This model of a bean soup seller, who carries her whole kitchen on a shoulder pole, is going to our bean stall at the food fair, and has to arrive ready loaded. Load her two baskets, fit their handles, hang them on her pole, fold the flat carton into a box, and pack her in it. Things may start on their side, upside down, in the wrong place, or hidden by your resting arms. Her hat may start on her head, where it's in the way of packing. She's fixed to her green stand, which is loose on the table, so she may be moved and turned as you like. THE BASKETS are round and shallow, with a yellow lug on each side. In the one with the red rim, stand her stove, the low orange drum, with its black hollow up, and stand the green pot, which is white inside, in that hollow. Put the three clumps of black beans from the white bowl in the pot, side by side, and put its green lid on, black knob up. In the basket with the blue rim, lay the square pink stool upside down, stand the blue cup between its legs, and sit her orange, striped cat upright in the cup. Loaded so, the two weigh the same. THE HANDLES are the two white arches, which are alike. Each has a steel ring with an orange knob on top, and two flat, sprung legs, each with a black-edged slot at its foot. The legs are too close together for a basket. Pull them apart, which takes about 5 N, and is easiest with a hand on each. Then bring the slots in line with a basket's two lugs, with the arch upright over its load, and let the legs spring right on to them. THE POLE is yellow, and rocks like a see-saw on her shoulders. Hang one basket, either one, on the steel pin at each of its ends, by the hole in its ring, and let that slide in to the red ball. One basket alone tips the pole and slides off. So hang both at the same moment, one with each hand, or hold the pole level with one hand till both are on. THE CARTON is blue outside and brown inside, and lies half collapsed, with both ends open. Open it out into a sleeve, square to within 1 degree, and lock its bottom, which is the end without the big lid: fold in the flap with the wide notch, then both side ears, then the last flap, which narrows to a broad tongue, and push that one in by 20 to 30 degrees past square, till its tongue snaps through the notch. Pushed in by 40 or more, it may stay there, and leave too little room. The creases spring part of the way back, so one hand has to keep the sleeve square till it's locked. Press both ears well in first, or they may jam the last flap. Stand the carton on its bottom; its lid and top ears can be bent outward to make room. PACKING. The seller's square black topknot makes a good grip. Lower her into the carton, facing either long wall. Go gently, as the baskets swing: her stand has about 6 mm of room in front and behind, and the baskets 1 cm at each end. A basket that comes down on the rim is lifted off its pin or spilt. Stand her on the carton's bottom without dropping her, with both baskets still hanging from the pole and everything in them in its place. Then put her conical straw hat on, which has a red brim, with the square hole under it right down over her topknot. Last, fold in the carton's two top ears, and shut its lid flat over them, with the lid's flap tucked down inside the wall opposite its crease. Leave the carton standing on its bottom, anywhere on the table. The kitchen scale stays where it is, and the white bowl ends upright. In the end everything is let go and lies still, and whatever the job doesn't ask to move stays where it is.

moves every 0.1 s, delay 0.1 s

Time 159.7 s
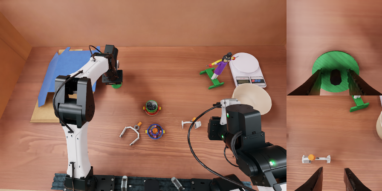C563 R560638295503577563600499496028 L454685362500599516600499504032

R494495498502498504500 L501499500500500500474
R494495499502498503500 L501499500500501500488
R494495499502498503500 L501499500500501500495
R494495499502498503500 L501499500500501500495
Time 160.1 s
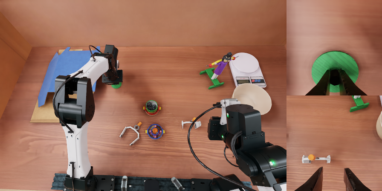C563 R560638295503577563600499496028 L454685362500599516600500504012

R494495498502498504500 L501499500500501500495
R494495498502498504500 L502492504502501500490
R493495498502497504500 L502484508504501500490
R494495499502498503500 L502478508504501500490
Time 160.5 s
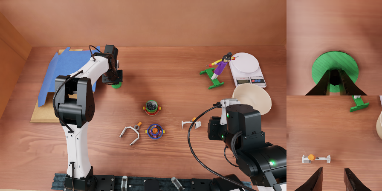C563 R560638295503577563600499496028 L454685362500599516600500504012

R494495499502498503500 L502472508504501500490
R494495499502498503500 L502459509505501500490
R493495498502498504500 L501446512506500499490
R494495498502498504500 L521445494507504499490
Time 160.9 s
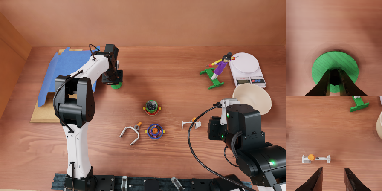C563 R560638295503577563600499496028 L454683360499599512600500504012

R494495498502498504500 L542448476509508499490
R493495499502497503500 L557454457506510499490
R494495499502498503500 L560462451505511499490
R494495498502498503500 L554468450503509499490
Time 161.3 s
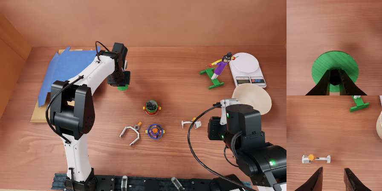C563 R560638295503577563600499496028 L465673352501599514600499495012

R493495498502498504500 L551470450503508499490
R494495499502498504500 L551470451503508499490
R494495499502498504500 L550470450502508500490
R493495498502498503500 L546475452502506500490
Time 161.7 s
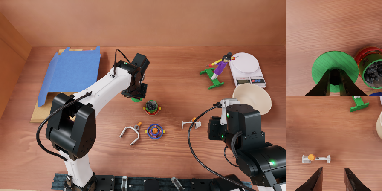C563 R560638295503577563600499496028 L487666330504599513598498478012

R494495498502498503500 L543480456503504500490
R494495499502498503500 L524487473503500500490
R494495499502498504500 L507491489504497500490
R494495498502498504500 L496498499504496500490
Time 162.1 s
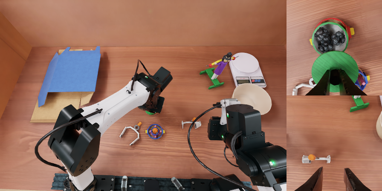C563 R560638295503577563600499496028 L501664315505599511595498469012

R494495498502498504500 L494502504504496500490
R494495499502498503500 L495500505504497499490
R494495499502498503500 L496498505504498500490
R494495498502498503500 L495495505503498500490
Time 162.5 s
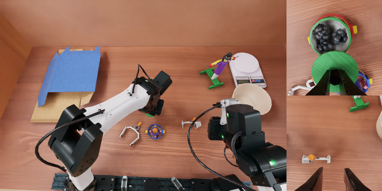C563 R560638295503577563600499496028 L501668314505599511596498471011

R494495498502498504500 L496492505503498500490
R494495498502498504500 L496492505503498500490
R493495498502497503500 L496492505503498500490
R494495499502498503500 L496492505503498500490
R494495499502498503500 L496492505503498500490
R494495498502498504500 L496492505503498500490
R494495498502498504500 L496492505503499500490
R493495499502497504500 L498492504503499500490
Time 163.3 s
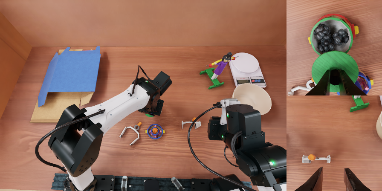C563 R560638295503577563600499496028 L501668315505599512596499472012

R494495499502498503500 L499493503
R494495499502498503500 L499494502
R494495499502498503500 L499494502
R494495498502498504500 L499494502
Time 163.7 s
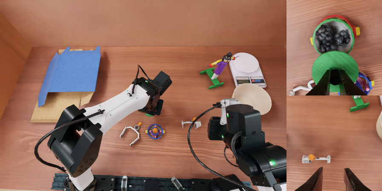C563 R560638295503577563600499496028 L500668315504599513596500473011

R494495498502498504500 L499494502
R493495498502497503500 L500494502
R494495499502498503500 L500495501
R494495499502498503500 L500498501
R494495498502498504500
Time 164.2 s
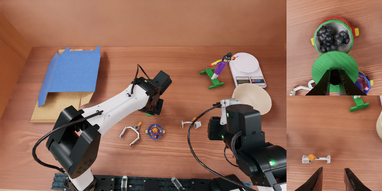C563 R560638295503577563600499496028 L500667315505599514596500473011

R494495498502498504500
R493495498502497503500
R494495499502498503500
R494495499502498503500
R494495498502498504500
R494495498502498504500
R493495499502497503500
R494495499502498503500 L500500510
R494495498502498503500 L501502519499499500490
R494495498502498504500 L503503527
R494495499502498504500 L505507531
R493495498502497503500 L503516519496502502490
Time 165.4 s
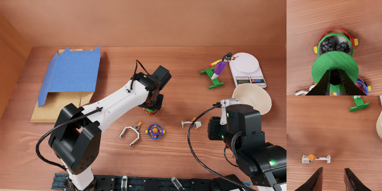C563 R560638295503577563600499496028 L501665321506598516597499475011

R494495498502498503500 L502520510496502501490
R494495499502498503500 L501520504497502501490
R494495499502498504500 L502518503497502500490
R494495498502498504500 L500519500496502501490
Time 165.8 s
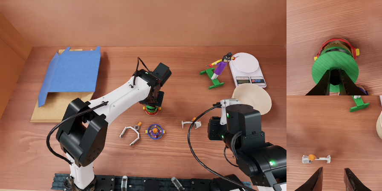C563 R560638295503577563600499496028 L502667324505598516597499475011

R493495498502497503500 L499521498496501502490
R494495499502498503500 L498520498495501502490
R494495499502498503500 L498519497495501502490
R494495498502498504500 L498519497495501502490
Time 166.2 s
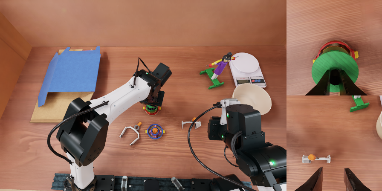C563 R560638295503577563600499496028 L502668325506598517597499474011

R494495498502498504500 L498518497495501502490
R493495498502497503500 L498517497495501502490
R494495499502498503500 L498517497495501502490
R494495499502498503500 L498517497495501502490
R494495498502498504500 L498517497495501502490
R494495498502498504500 L498517497495501502490
R493495499502497504500 L498513497496501501490
R494495499502498503500 L499506498
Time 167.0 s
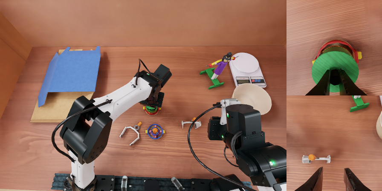C563 R560638295503577563600499496028 L502671325504599515597500474011

R494495498502498503500 L500502499
R494495499502498503500
R494495498502498503500 L500502499
R494495498502498504500 L500502499
R494495498502498504500 L500502499
R493495499502498504500 L501502498
R494495499502498503500 L501502498
R494495499502498503500 L500502499
R494495498502498504500 L500502499
R494495498502498504500 L500501499
R493495498502498504500 L500502499
R494495498502498503500 L500502499
R494495499502498503500 L500502498
R494495499502498504500 L500502499
R494495498502498504500 L500502499
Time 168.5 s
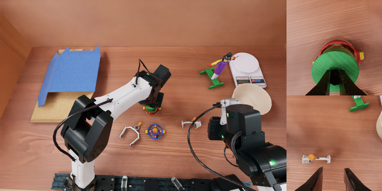C563 R560638295503577563600499496028 L501672325504599514596500473011

R493495498502497503500 L501501499
R494495499502498503500 L500501499
R494495499502498503500
R494495498502498504500
R494495498502498504500 L502502497
R493495498502498503500 L503503496
R494495499502498503500 L503503496
R494495499502498504500 L503503497
R494495499502498504500 L503502497
R493495498502498504500 L503502497
R494495498502498503500 L503502497
R494495499502498503500 L503501498
R494495499502498504500 L503501498
R494495498502498504500 L503501498
R493495498502497504500 L503501498
R494495499502498503500 L502501498
R494495499502498503500 L502501499
R494495498502498503500 L502501499
R494495498502498504500 L502501498
R494495498502498504500 L502501498
R493495498502497503500 L502501498
R494495499502498503500 L502501498
R494495499502498503500 L502501498
R494495498502498504500 L502501498
R494495498502498504500 L502501499
R493495498502498503500 L502501498
R494495499502498503500 L502501499
R494495499502498504500 L501501499
R494495498502498504500
R493495498502498504500 L501501499
R494495498502498503500 L502501499
R477504503494497503505 L502501499500501500514
R460512507486497504505 L501501499500501500509
R461516509486499504505 L503494502501501499506
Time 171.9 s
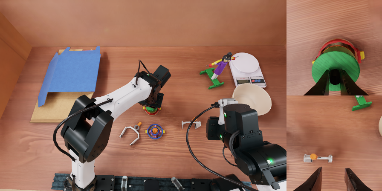C563 R557640296501580559600499499031 L501673324504599513596500473017

R472513508493503504500 L505487504503500497500
R484506506501504505500 L506480504503500497500
R490505504504503504500 L505474504503500498500
R495507500502502503500 L505458505503501498500
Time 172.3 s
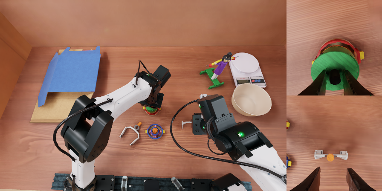C563 R549647299500587550600500499034 L501672324504599513596500473020

R496507497 L507444508505500497500
R496502499 L501451510512509489500
R496500498 L493462510518517481500
R495498499 L484472502518524479500
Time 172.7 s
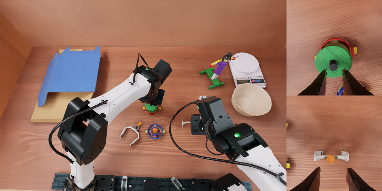C563 R550650299500587550600501498034 L502665325505599514596499472020

R495497499 L479481497516528481500
R495497499 L483487494516531481500
R495497499 L486488491516533481500
R495497499 L488485491518534480500
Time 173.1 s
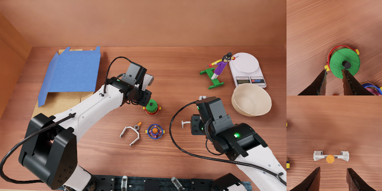C563 R550650299501587549600501498034 L494662327536589529584483448020

R495497499 L490483491519535479500
R495497499 L492482491520535478513
R497497499 L494481491520536477513
R498497499 L496480490522536476520
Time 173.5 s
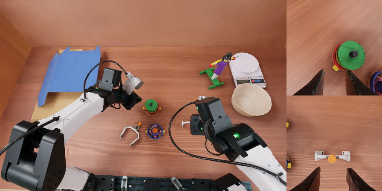C563 R549650299500587550600501498034 L486662328560575528562478425029

R499497499 L497480491523536475513
R499497499 L497486489522536475520
R499497499 L496486489522536475514
R499497500 L498480497523528478509
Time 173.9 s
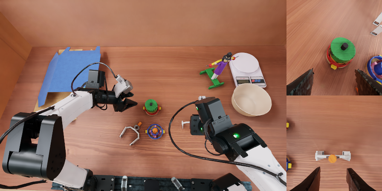C563 R549650299500587550600502497034 L482663325582556513531476408055

R499497500 L499473507526520481500
R499498500 L496473506524517484500
R499498499 L491478506521516484500
R499498500 L490482509521513486500
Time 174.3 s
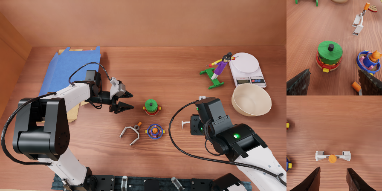C563 R549650299500587550600502497034 L480661323592540499508480402061

R499498500 L492485512524510488500
R499498500 L497484512522506492500
R499498500 L499486512518503494500
R499498500 L499487510512501496500
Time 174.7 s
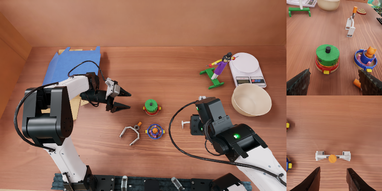C563 R549650299500587550600502497034 L478660324595532494497491400061

R499498500 L499488509508500496500
L499489509505500497500
L499490508504499497500
L499490508504499497500
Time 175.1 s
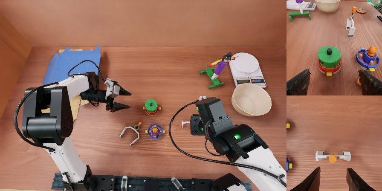C563 R549650299499586550600502497034 L478660324595531494495496400061

L499491508504499497500
L499491508504499497500
L499491508503499497500
L499491508503499497500
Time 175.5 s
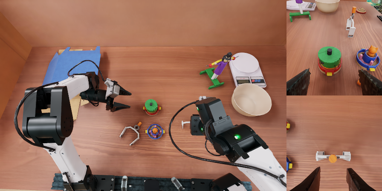C563 R549650299499586550600502497034 L478660325595531494495496400061

L499491508503499497500
L499490508503499497500
L499490508503499497500
L499490508503499497500
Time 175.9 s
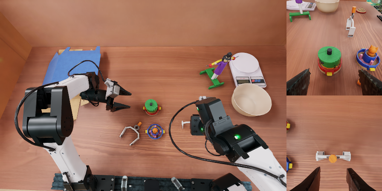C563 R549650299499586550600502497034 L478660324595531494494496400061

L499490508503499497500
L499490508503498497500
L499490508503498497500
L499490508503498497500
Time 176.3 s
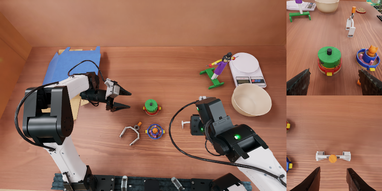C563 R549650299499586551600502497034 L478660325595531494494497400061

L499490507502499497500
L499490506502499497500
L499490507503499497500
L499490508503498497500
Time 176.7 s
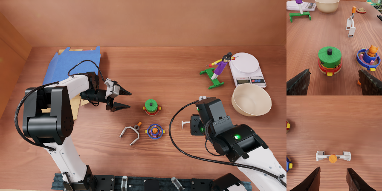C563 R549650299499586550600502498034 L478660325595531494494497400061

L499490508502498497500
L499490507502498497500
L509495506499489504500
L519500506495479510500
L525495494479470514500
L529498491469465514500
